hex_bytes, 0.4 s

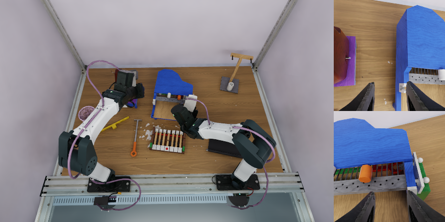R 93 834 514, 6 43 90, 98 16 -14, 33. L -140 762 559, 26 69 67, 96 -28 -7, 33. Camera 968, -1 87 50, 100 1 0

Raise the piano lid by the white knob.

80980E8107ED7FA80D9EE6D69D99A06756F66DFA1A
